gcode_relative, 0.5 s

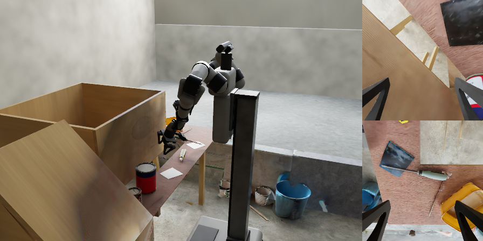R 305 -182 222, 1 0 -100, 100 1 1, 89. L 270 231 147, 42 -1 -91, -67 67 -32, 89. Camera -453 1739 919, 35 -87 -34, -93 -38 0

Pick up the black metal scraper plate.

T1 G91 G1 X0.0 Y0.0 Z0.0 A0.0 B0.0 C0.0 S89.8
T2 G91 G1 X-29.6 Y54.0 Z-90.4 A1.2 B21.8 C14.3 S89.3
